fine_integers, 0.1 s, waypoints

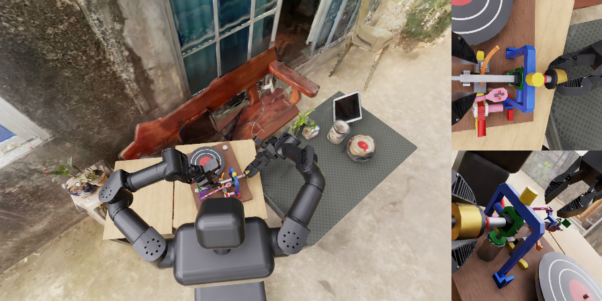R 396 -162 129, -55 75 -35, 68 17 -71, 42. L 352 10 180, 13 -50 -85, -97 -25 -1, 36. Camera -93 -20 1300, 49 -3 -87, -9 -100 -2
39555,-16223,12939,-15103,-12031,-528,4192,35214,1004,18011,21649,-16856,6139,3577

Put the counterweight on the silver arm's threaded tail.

39599,-16313,12944,-15115,-12031,-523,4018,35187,1056,18020,21536,-16814,6174,3564
